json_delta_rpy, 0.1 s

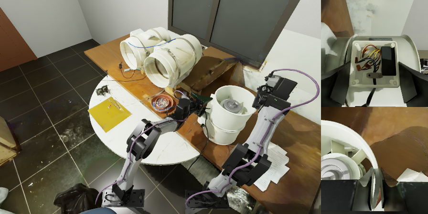R 377 -460 318, 78 -28 -56, -33 -94 1, 11. L 443 -250 237, 63 -78 -1, 1 0 100, 80. Camera -125 6 889, 64 2 -77, 2 -100 -2

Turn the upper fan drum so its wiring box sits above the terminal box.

{"right": {"position": {"x": -1.3, "y": -0.6, "z": 0.0}, "grip": 0.00}, "left": {"position": {"x": -1.3, "y": -0.4, "z": 0.0}, "grip": 0.46}}
